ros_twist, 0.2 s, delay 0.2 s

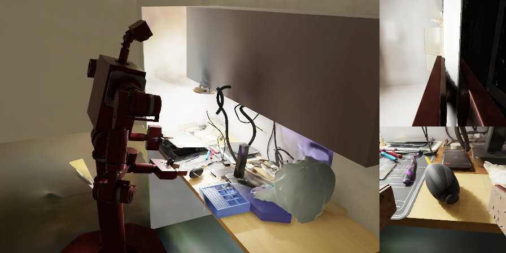R 244 -183 60, 96 10 -26, 10 -99 -1, 74. L 326 205 66, 98 -5 -17, -17 -3 -98, 4. Camera -304 -1656 858, 35 87 -34, 93 -38 0

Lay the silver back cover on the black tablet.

right_twist: {linear: {x: 0.000, y: 0.000, z: 0.000}, angular: {x: 0.00, y: 0.00, z: 0.00}}
right_gripper: {position: 0.074}
left_twist: {linear: {x: 0.025, y: -0.041, z: 0.031}, angular: {x: 0.05, y: 0.01, z: -0.04}}
left_gripper: {position: 0.000}
